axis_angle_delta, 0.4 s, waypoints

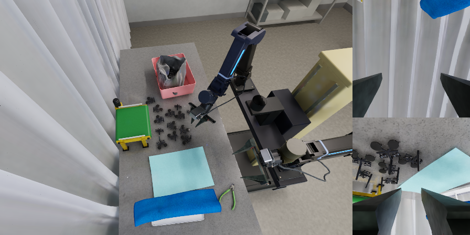R 325 -49 110, 53 36 -77, -55 83 1, 30. L 247 251 290, 99 -1 -10, 0 100 -9, 86. Camera 514 405 934, -10 -53 -84, -98 19 0

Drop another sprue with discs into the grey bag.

right position: 1.3 2.7 -4.8; rotation: -0.20 -0.33 0.92 1.0; gripper: 3.1
left position: 0.0 0.0 0.0
